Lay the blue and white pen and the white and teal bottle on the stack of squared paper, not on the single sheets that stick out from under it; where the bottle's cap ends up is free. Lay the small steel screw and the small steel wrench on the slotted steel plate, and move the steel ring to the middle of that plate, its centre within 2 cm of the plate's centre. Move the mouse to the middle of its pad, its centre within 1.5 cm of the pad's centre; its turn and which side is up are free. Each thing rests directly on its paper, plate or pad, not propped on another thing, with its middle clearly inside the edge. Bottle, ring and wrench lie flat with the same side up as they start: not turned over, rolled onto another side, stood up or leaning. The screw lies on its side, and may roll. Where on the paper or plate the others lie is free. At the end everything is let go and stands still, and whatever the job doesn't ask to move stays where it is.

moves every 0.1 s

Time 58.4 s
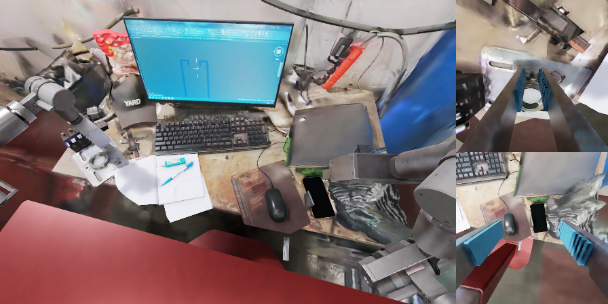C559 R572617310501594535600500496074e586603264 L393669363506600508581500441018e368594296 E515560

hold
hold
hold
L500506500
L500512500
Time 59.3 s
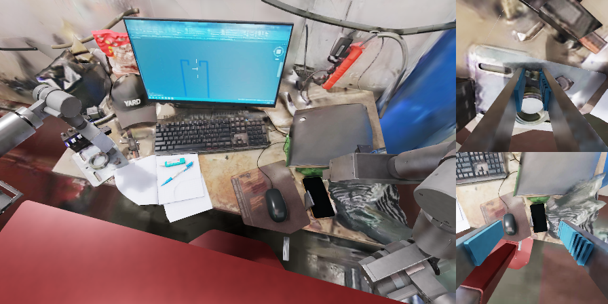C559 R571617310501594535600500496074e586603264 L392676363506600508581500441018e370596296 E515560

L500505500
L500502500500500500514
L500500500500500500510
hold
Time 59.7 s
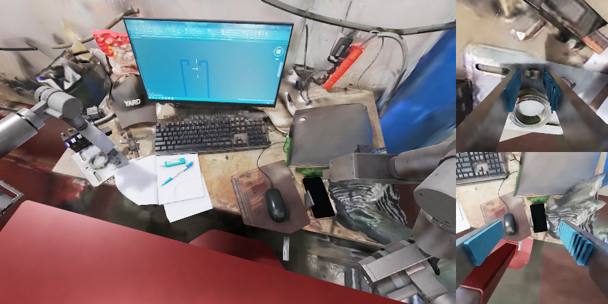C559 R571617310501594535600500496074e586603264 L393677363506600508581500441030e370596296 E515560

hold
hold
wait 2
L500477500
L500455500
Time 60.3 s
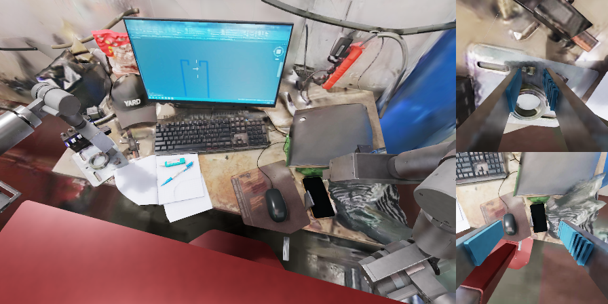C559 R572617310501594535600500496074e586603264 L393671362506600507581499441029e368594295 E515560

L497447492501500500540
L495448483500500500540
L491455471500501500524
L490460463500501500506
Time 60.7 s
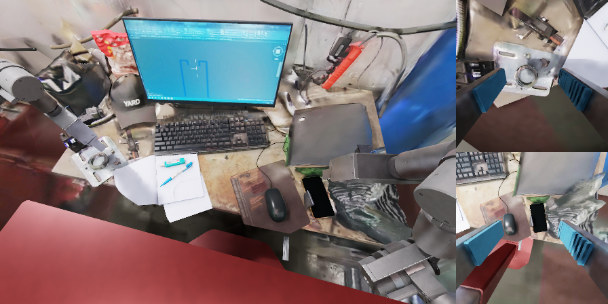C559 R571617310501594535600500496074e586603264 L391649354507599509580500441073e360588292 E515560

L493479475
L498495494
hold
hold
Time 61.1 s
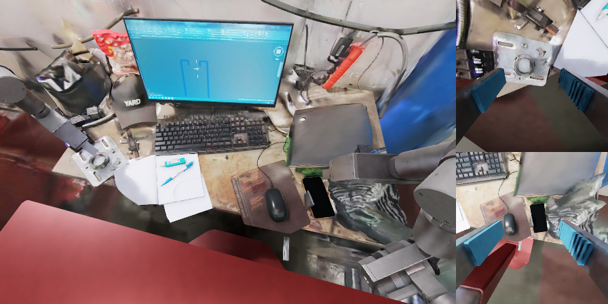C559 R572617310501594535600500496074e586603264 L390646350506600508580500440074e357586289 E515560

hold
R498502501499499500500e500500500
R491509504497498499500e498500499
R482519507495496499500e496501498
R474529509492494499500e495502497
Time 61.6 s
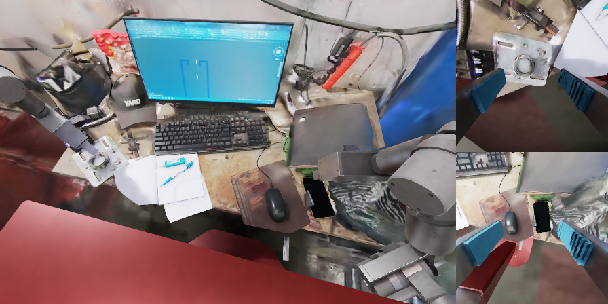C559 R566623312501596529600499500074e585603263 L390646350506600508580500440074e357586289 E515560

R469538508490493499500e493502496
R467545506490493500500e492503495
R468551502490494500500e492504494
R471554498489495500500e492503494
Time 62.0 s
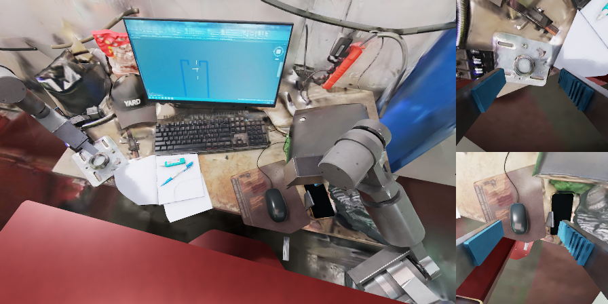C559 R553643314499599514600499509074e582605261 L390646350506600508580500440074e357586289 E515560

R475553495490496500500e491502495
R480550492491497500500e492502495
R485543491493498499500e493502496
R490532492495499499500e495501497
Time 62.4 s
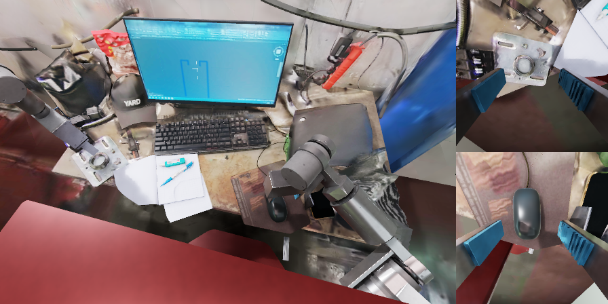C559 R545663311500600502599500513074e579606259 L390646350506600508580500440074e357586289 E515560

R495519495497500500500e497500499
R498507498e499500500
hold
hold
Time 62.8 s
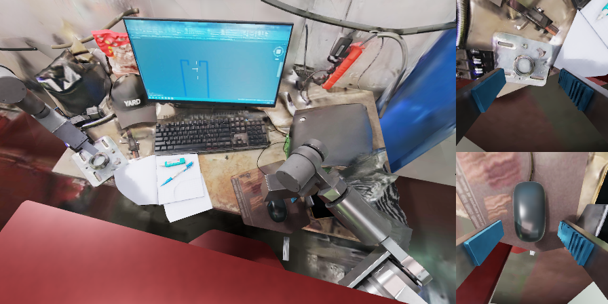C559 R544666310500600501599500513074e579606259 L390646350506600508580500440074e357586289 E515560

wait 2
R498504501500498500500
R497508502500496500500
R498511501
R499513500e510498504
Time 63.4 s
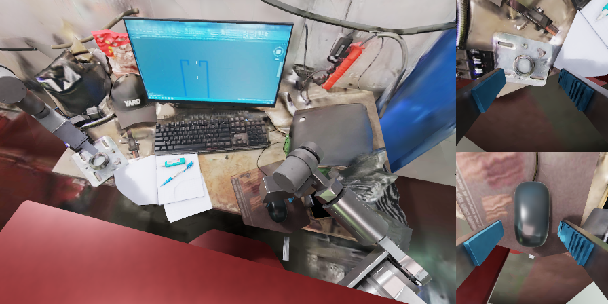C559 R543670310500600500599500517074e579606259 L390646350506600508580500440074e357586289 E515560

R500513500e512497505
R502512500
R500510500
R500509500
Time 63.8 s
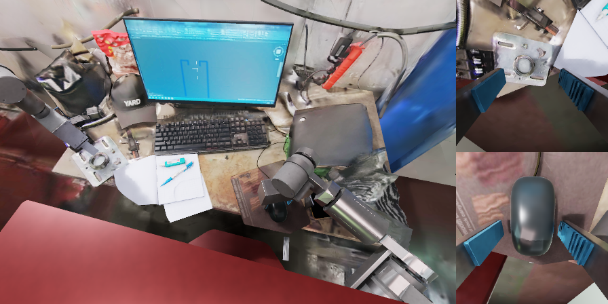C559 R543674310500600500599500517074e582605260 L390646350506600508580500440074e357586289 E515560

R500509500e507497504
R500505500e509496506
R501502501
R500503500
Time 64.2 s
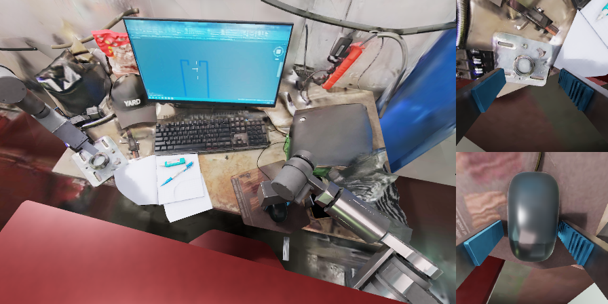C559 R543677310500600500599500517074e583605261 L390646350506600508580500440074e357586289 E515560

R500502500500500500472
R500500500500500500472
R500500500500500500488
R500500500500500500488
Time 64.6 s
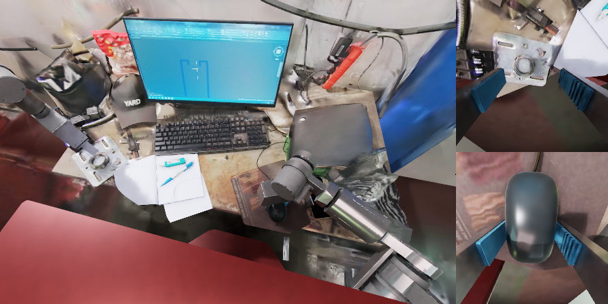C559 R543677311500600501599500517060e583604261 L390646350506600508580500440074e357586289 E515560

R500500500500500500488
R500497500
R500495500
R496490508e501488514
R491486517e496480521
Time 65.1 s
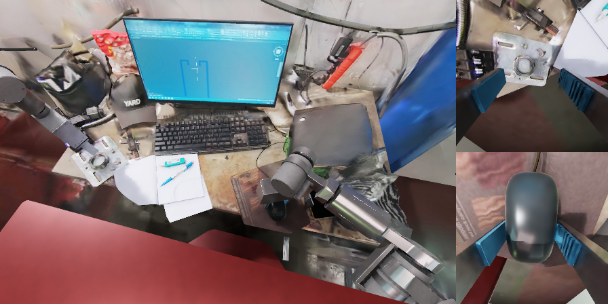C559 R542674312500600500599500517060e584602263 L390646350506600508580500440074e357586289 E515560

R494491513
R497497504
hold
hold
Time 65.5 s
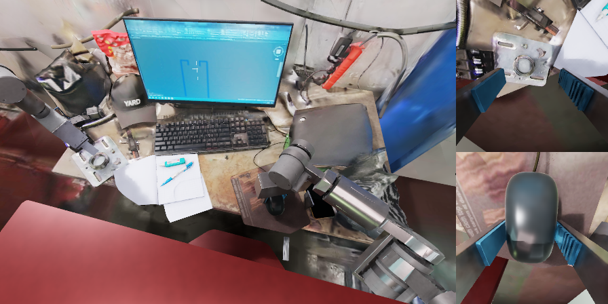C559 R541673315500600501599500517060e582599266 L390646350506600508580500440074e357586289 E515560

R497502505
R495504510
R493504512
R494504509
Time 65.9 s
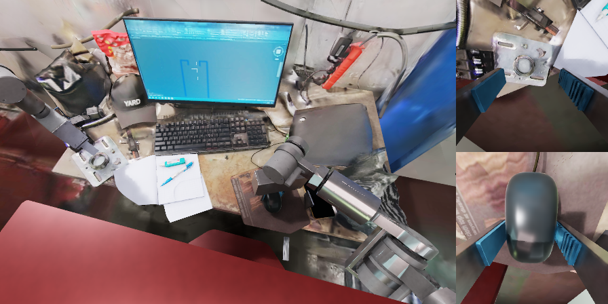C559 R539675318500600500599500516060e579597268 L390646350506600508580500440074e357586289 E515560

R497504505e500492507
R499505501e504494506
R501504501
R500503500
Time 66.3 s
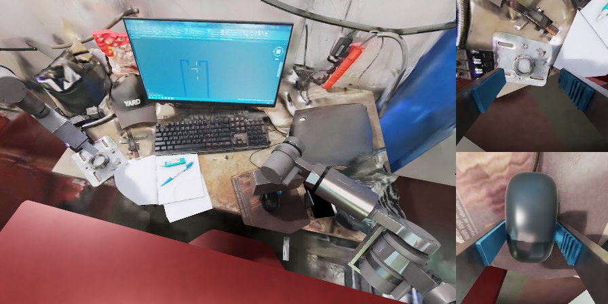C559 R538676319500600500599500517060e579595269 L390646350506600508580500440074e357586289 E515560

R500502500500501500515
R500500500500500500515
R501500500500500500506
R500500500
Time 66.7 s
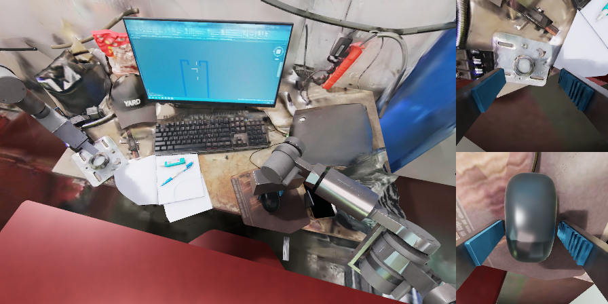C559 R539677319500600500599500516073e579595270 L390646350506600508580500440074e357586289 E515560

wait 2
R500477500
R500455500
R509448498
R518448494e527488511
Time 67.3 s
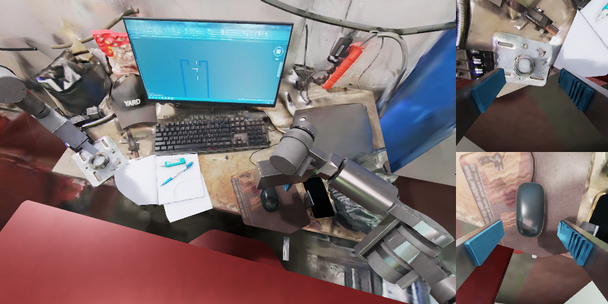C559 R540659318500600500599500517073e585593272 L390646350506600508580500440074e357586289 E515560

R529454489e533492506
R536460486
R523479491
R507495498
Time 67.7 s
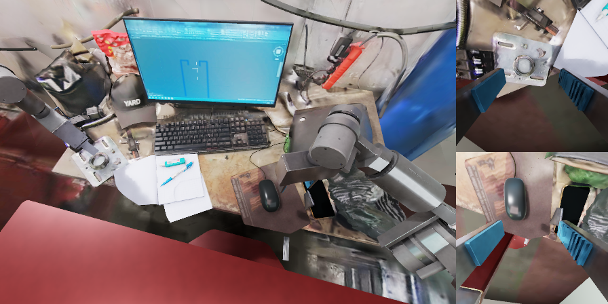C559 R551646314500600501599500516073e595591274 L390646350506600508580500440074e357586289 E515560

hold
hold
hold
hold
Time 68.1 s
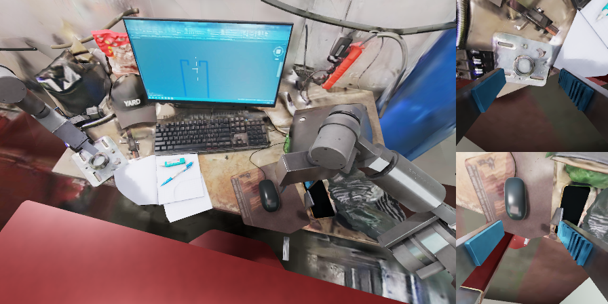C559 R551646314500600501599500516073e595591274 L390646350506600508580500440074e357586289 E515560

hold
hold
hold
hold
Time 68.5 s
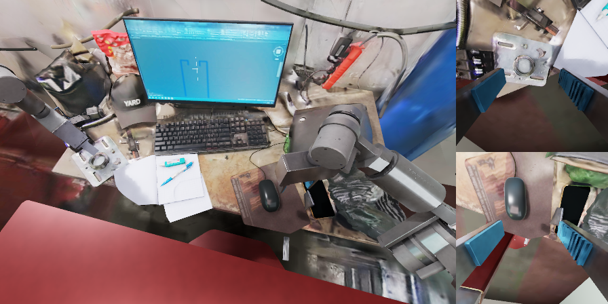C559 R551646314500600501599500516073e595591274 L390646350506600508580500440074e357586289 E515560

hold
hold
hold
hold
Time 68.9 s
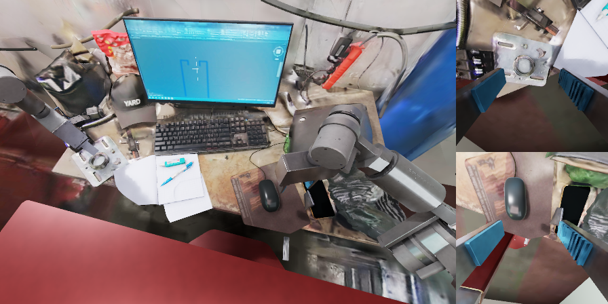C559 R551646314500600501599500516073e595591274 L390646350506600508580500440074e357586289 E515560

done
